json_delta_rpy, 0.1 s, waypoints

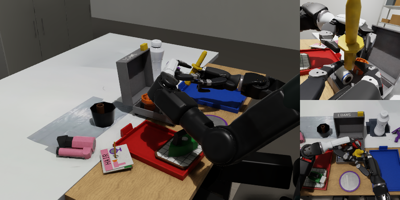R 438 -1 130, 59 81 -4, 80 -58 18, 18, tips 21 72 204, 16 113 201, 3 68 134, -20 76 137, -43 84 138. L 429 -6 159, -50 -85 -16, 84 -53 16, 39, tips 6 85 185, 9 144 182, 20 97 133, 42 104 129, 65 111 125. Camera 57 906 578, 45 -76 -48, -86 -51 1

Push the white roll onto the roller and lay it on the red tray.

{"right": {"position": {"x": 0.3, "y": -0.5, "z": -0.2}, "rotation": {"roll": 0.0, "pitch": 0.3, "yaw": 0.1}, "grip": 0.07, "thumb": {"thumb_x": 0.1, "thumb_y": -0.5, "thumb_z": 0.1}, "index": {"index_x": 0.0, "index_y": 0.2, "index_z": 0.1}}, "left": {"position": {"x": -1.8, "y": -3.6, "z": -2.5}, "rotation": {"roll": 0.2, "pitch": 0.9, "yaw": -0.5}, "grip": 0.29, "thumb": {"thumb_x": 0.1, "thumb_y": 0.6, "thumb_z": -0.1}, "index": {"index_x": 0.1, "index_y": -4.1, "index_z": -0.4}}}
